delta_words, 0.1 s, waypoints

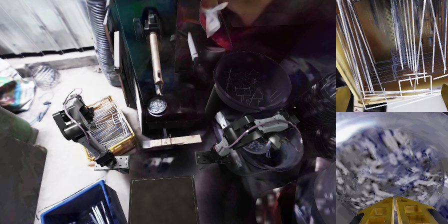R 508 866 294, 0 100 2, -61 2 -79, 3. L -515 958 444, 2 100 -2, -34 2 94, 93. Camera 1355, -1 88 48, 100 1 0

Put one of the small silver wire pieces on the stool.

R left 2 up 5 near 1 tipleft 1 close 3 L right 0 tipaway 0 open 1
